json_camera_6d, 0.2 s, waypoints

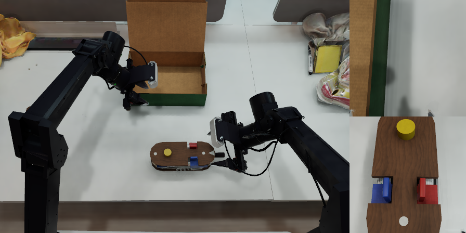R 103 88 795, -74 34 59, -4 -88 46, 87. L -92 -66 871, 55 36 76, 2 90 -44, 45. Camera 848, 1 -46 -89
{"right": {"position": [0.103, 0.088, 0.795], "rotation": [-0.676, -0.317, -0.665, -0.041, -0.885, 0.464], "gripper": 0.087}, "left": {"position": [-0.092, -0.066, 0.871], "rotation": [0.837, -0.260, -0.481, 0.023, 0.896, -0.444], "gripper": 0.045}}

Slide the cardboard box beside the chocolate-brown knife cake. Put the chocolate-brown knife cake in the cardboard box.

{"right": {"position": [0.088, 0.085, 0.794], "rotation": [-0.766, -0.283, -0.578, -0.023, -0.886, 0.463], "gripper": 0.088}, "left": {"position": [-0.107, -0.085, 0.875], "rotation": [0.825, -0.257, -0.503, -0.001, 0.889, -0.457], "gripper": 0.044}}
